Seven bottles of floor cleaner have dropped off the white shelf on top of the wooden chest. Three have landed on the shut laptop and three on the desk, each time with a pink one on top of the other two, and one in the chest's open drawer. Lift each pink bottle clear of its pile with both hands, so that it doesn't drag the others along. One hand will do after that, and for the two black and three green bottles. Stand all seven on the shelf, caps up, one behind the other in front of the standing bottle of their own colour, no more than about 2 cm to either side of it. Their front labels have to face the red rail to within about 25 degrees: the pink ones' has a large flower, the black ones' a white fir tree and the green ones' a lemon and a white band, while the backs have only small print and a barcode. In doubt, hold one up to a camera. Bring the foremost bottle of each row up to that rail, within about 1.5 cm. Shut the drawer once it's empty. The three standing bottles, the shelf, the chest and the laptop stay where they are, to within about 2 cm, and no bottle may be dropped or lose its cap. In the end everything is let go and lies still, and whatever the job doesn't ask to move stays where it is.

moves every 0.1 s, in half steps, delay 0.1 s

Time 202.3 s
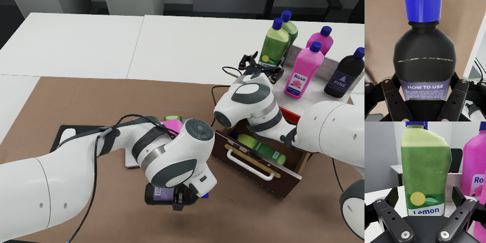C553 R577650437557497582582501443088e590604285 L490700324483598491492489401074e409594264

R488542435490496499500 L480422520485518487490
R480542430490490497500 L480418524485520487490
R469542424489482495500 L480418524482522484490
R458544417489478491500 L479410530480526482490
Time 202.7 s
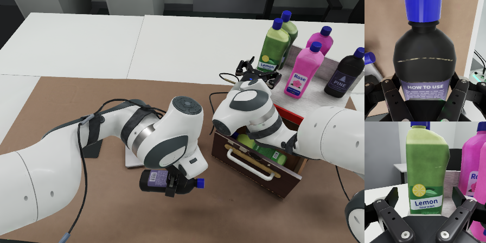C553 R572651431552498585585498448088e589601280 L486691330487598486482484403074e407594263

R452544408491474491500 L478404540478528478490
R449544404491474489500 L480400546478528474490
R455544408491476491500 L486410539478526476490
R453544408493476491500 L492414541478528474490
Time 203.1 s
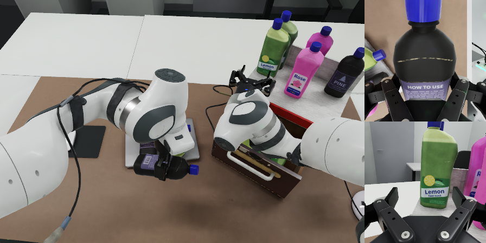C553 R563653422540497592592493460088e589597273 L481679339494598480468479407074e406594265

R451544406493474491500 L498418540477530470490
R458544415493478493500 L505430536477528472490
R458544411493478493500 L509432537477528470490
R454542410493478493500 L514432539475530468490
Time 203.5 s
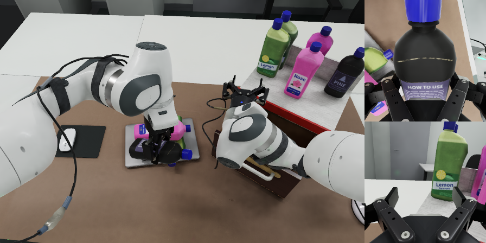C553 R554655414527496596596489473088e588595265 L479670346501597474455477414074e405594269

R460540417493480493500 L517438535477526470490
R458538413493480493500 L519440536477528468490
R458538409493480495500 L521440536479528466490
R462538415493482495500 L523444530479526468490
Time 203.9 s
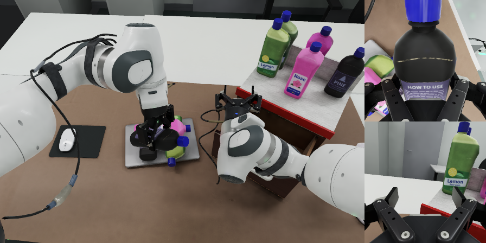C553 R544657405515496599598486484088e587593259 L479664352509594466442477422074e406596277

R460536409495482494500 L525444530481526466490
R457536407495480494500 L529442528480528462490
R462536415495482494500 L528446524481526464490
R462534413495482494500 L528446524483528463490
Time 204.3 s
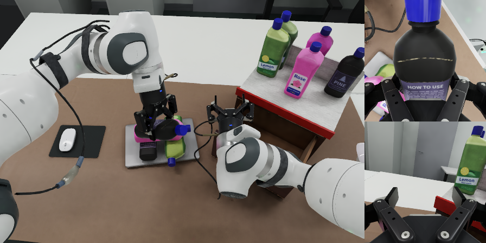C553 R535658396504496600599484495088e587592252 L481660357516590458431480430074e406598286

R460534411495482492500 L532448523482528461490
R464532417495484494500 L532450521484526461490
R460532415497484494500 L534450521484528459490
R458530413497482494500 L534450519484528457490
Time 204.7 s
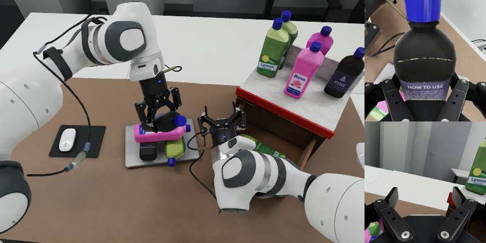C553 R525659387495496600598482505088e586592247 L484657361523585452422487439074e407602294

R463532421497484494500 L532452515484526461490
R461530421497484492500 L533452515486526459490
R457528422497484492500 L535450515486528457490
R461526427497486492500 L533450511488526459490
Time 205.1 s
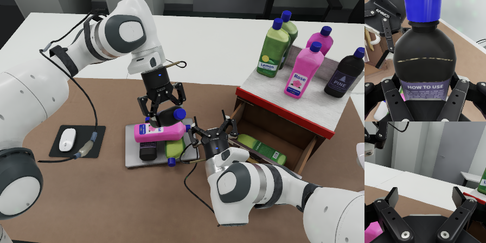C553 R515660378485495599597479514088e586592243 L488655364528579445414495449074e408606301

R456522432497484492500 L533448511488528457490
R452520436497482490500 L531446511488528455490
R457518444497484490500 L529446509488526457490
R465512467497488490500 L523446510488524459490
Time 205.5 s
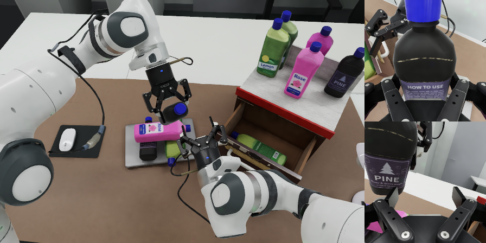C553 R505660370475495597594477523088e586592241 L492654366532573440409506459074e409611308

R473506488499490492500 L517446509490522461490
R478504506497494492500 L513446507491518465490
R483508514497496492500 L509446505493516466490
R489518515495498492500 L506448501493514470490
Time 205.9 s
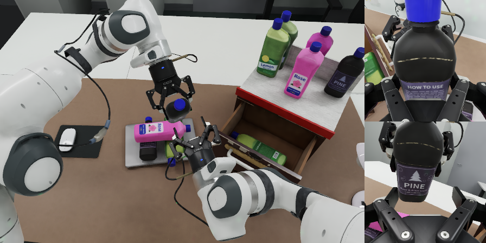C553 R499656369470493595593475528088e586592240 L494653368535568436407515465074e410616313

R496526518493500493500 L502448500493512472490
R500532522491500493500 L502450498494510474490
R502532524491502493500 L500450498494510476490
R502530524493502493500 L500450496494510476490
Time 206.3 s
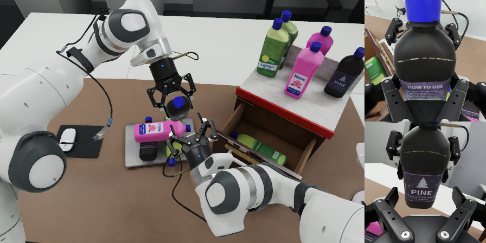C553 R498654371468493595592475529088e586592242 L495652369536567435407519468074e410618315

R502530524493502493500 L500450496492510477490
R502532522493502493500 L500452498492510477490
R506534518491502493500 L500454498492508479490
R507536511491504493500 L500456498494508478490
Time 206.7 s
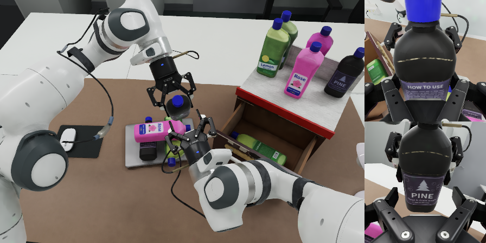C553 R497653373468493595592474529088e586592243 L495651369536565433407520470074e410619316

R509536507491504493500 L500456496494506480490
R509536505493504493500 L497456494494506480490
R509538505493504495500 L497454492494506482490
R509534505494504497500 L495462494495504484490
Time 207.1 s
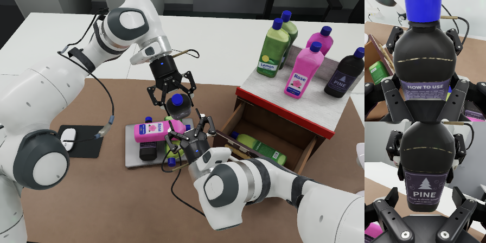C553 R497654374468494595592473529088e585592245 L496648369538563432407524471074e410620317

R506526503494502499500 L496476498497502490490
R504514500 L498490500
R504502498
R502496496 L504504498
